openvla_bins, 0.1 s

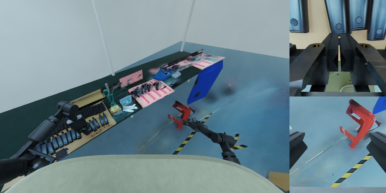R 408 228 885, -1 -4 100, 100 -3 1, 78. L -498 306 801, 0 73 68, 78 -43 46, 2. Base. Camera 820, 0 -73 -68

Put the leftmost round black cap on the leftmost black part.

128 128 128 128 128 128 255 128 128 129 128 128 128 0 128 128 128
